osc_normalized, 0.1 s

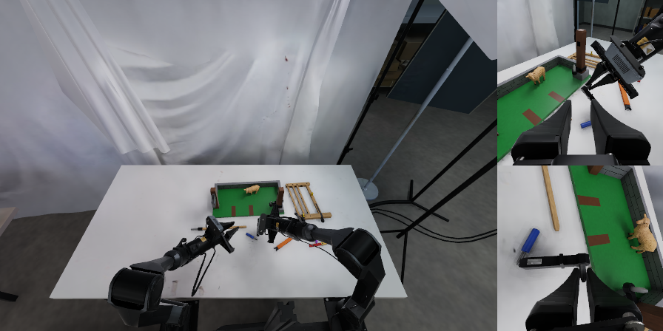R 348 -28 76, 53 44 -73, 84 -18 50, 8. L 282 107 162, 59 -74 -33, -78 -62 -1, 23. Camera -99 50 967, 66 -1 -75, -2 -100 -1

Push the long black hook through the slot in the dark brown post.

[0.027, 0.008, 0.025, -0.069, -0.047, 0.070, 1.00, 0.000, 0.000, 0.000, 0.000, 0.000, 0.000, 0.55]
